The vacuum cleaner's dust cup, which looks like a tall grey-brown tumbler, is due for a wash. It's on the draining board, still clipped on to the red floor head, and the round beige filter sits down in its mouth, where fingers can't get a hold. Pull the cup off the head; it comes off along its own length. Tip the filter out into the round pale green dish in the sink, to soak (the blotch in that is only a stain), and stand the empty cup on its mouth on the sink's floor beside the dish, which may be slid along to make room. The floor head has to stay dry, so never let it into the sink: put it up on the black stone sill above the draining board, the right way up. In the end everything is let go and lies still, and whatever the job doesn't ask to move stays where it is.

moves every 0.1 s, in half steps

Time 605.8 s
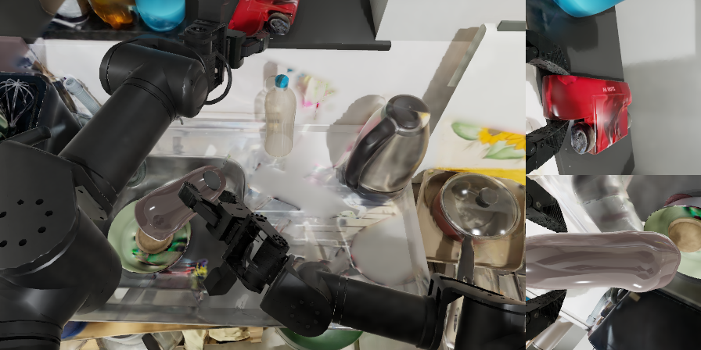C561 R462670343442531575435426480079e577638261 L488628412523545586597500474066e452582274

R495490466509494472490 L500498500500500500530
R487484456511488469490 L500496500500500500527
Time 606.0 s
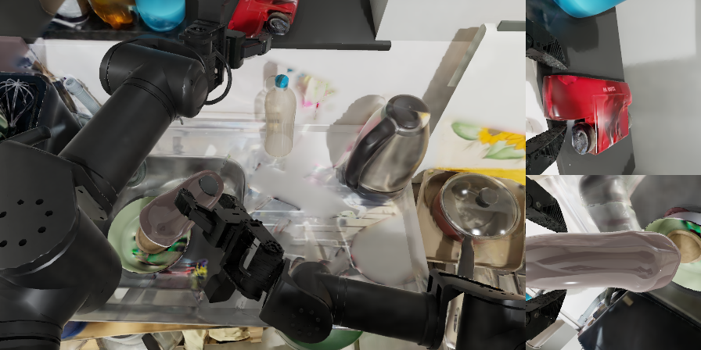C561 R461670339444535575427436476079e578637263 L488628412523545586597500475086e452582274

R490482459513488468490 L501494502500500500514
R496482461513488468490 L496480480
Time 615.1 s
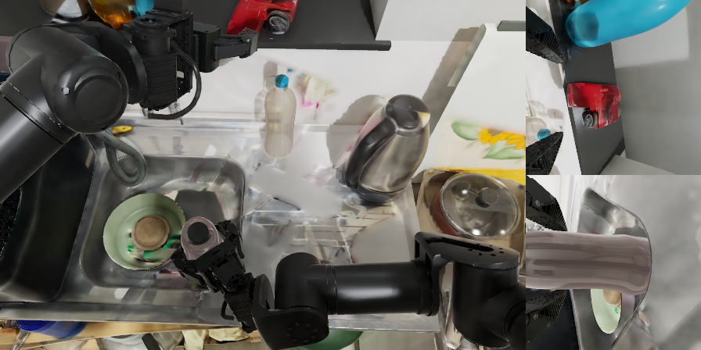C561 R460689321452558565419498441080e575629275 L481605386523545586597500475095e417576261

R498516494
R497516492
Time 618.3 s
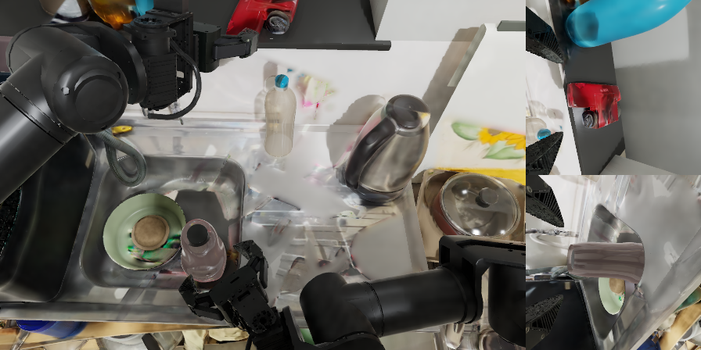C561 R471672304451559564420498440094e586627275 L481605386523545586597500475095e417576261

R501490510
R501490508
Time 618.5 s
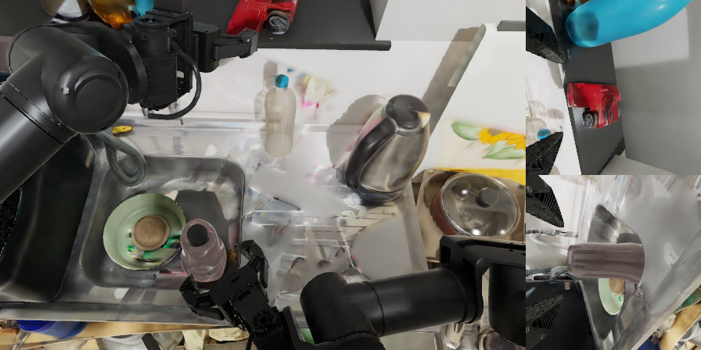C561 R471672304451559564420498440094e587627275 L481605386523545586597500475095e417576261

R501490508
R500494506
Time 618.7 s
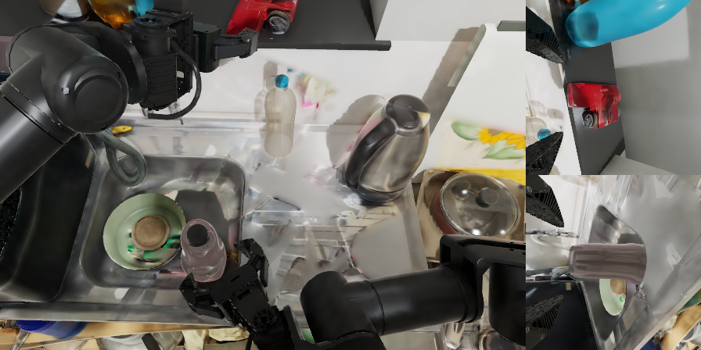C561 R471671305451559565420498441094e587627275 L481605386523545586597500475095e417576261

R499496504
hold
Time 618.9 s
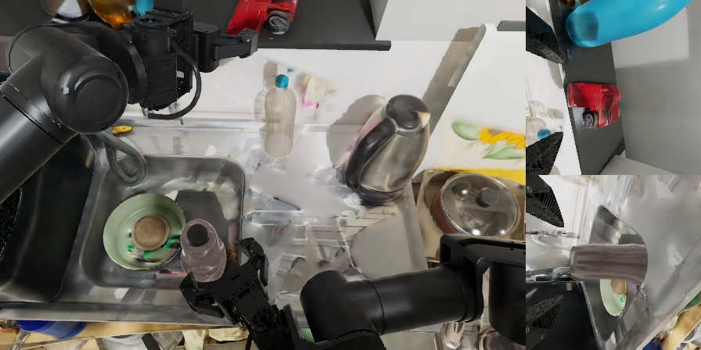C561 R471671305451558565419499441094e587627276 L481605386523545586597500475095e417576261

hold
hold
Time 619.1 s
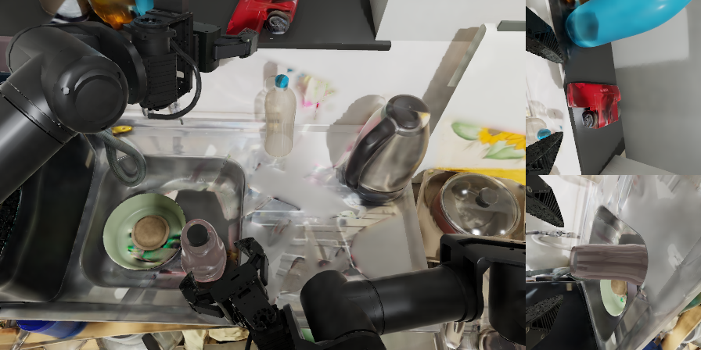C561 R471671305451558565419499441094e587627276 L481605386523545586597500475095e417576261

hold
hold
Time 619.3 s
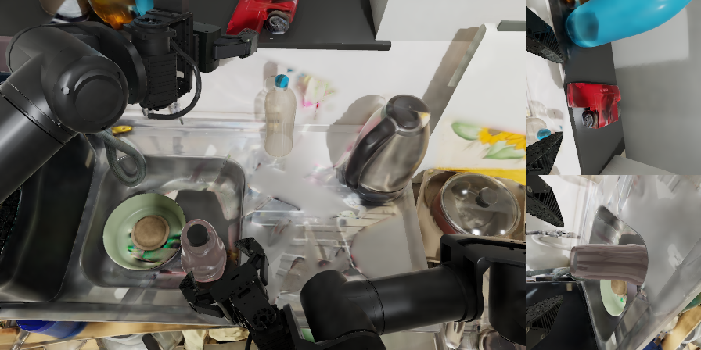C561 R471671305451558565419499441094e587627276 L481605386523545586597500475095e417576261

hold
hold
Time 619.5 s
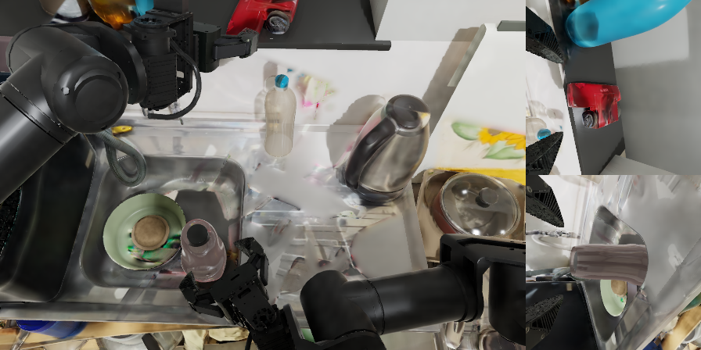C561 R471671305451558565419499441094e587627276 L481605386523545586597500475095e417576261

hold
hold
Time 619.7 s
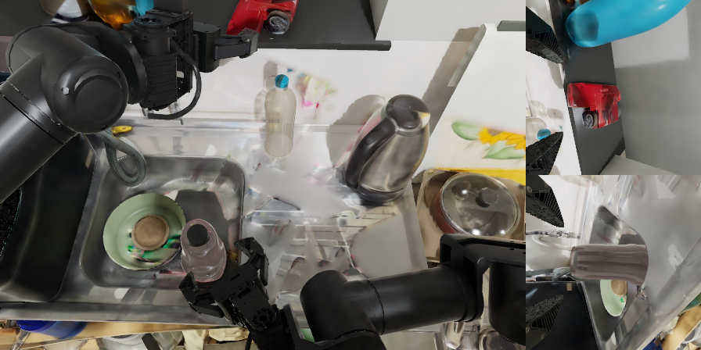C561 R471671305451558565419499441094e587627276 L481605386523545586597500475095e417576261

hold
hold
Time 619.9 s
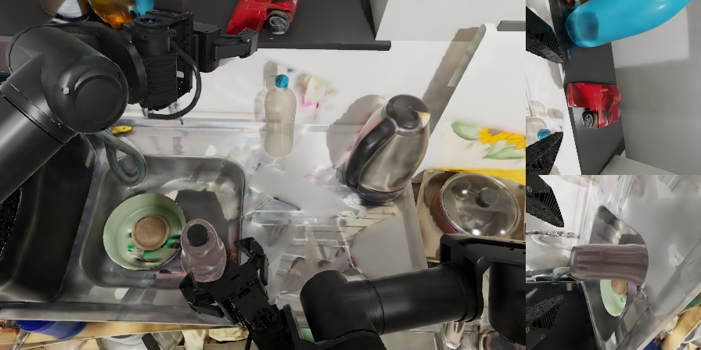C561 R471671305451558565419499441094e586627276 L481605386523545586597500475095e417576261

hold
hold
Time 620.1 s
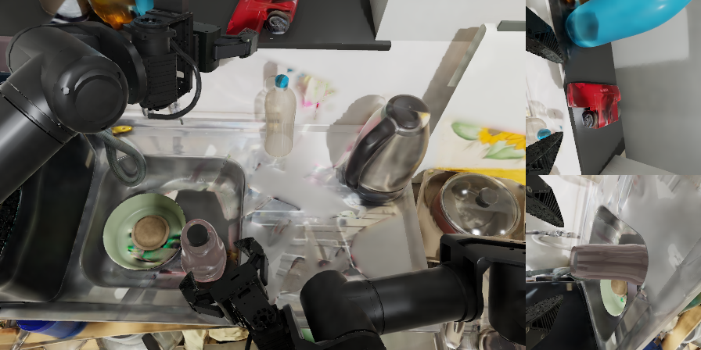C561 R471671305451558565419499441094e586627276 L481605386523545586597500475095e417576261

done
